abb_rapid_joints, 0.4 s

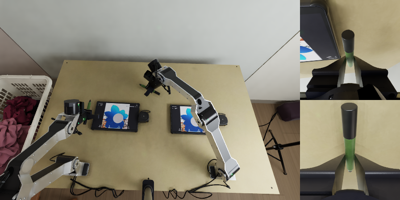R joints 37 143 126 -47 -12 -21, 453 19 29, 21 39 -89, -87 50 2, 14. L joints -2 67 25 -9 -6 1, 286 346 49, 62 6 -78, 3 99 10, 15. Camera -4 8 792, 44 0 -90, 3 -100 2
T_ROB_R: MoveAbsJ [36.8,143.3,125.9,-47.2,-12.0,-21.5], vmax, fine, tool0;
T_ROB_R: g_MoveTo 14.3;
T_ROB_L: MoveAbsJ [-1.9,67.4,24.8,-9.4,-5.8,1.2], vmax, fine, tool0;
T_ROB_L: g_MoveTo 14.5;

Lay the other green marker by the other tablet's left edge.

T_ROB_R: MoveAbsJ [42.9,116.8,89.9,-34.9,1.9,4.9], vmax, fine, tool0;
T_ROB_R: g_MoveTo 0.0;
T_ROB_L: MoveAbsJ [-1.1,73.0,18.0,2.8,-6.5,0.3], vmax, fine, tool0;
T_ROB_L: g_MoveTo 7.5;
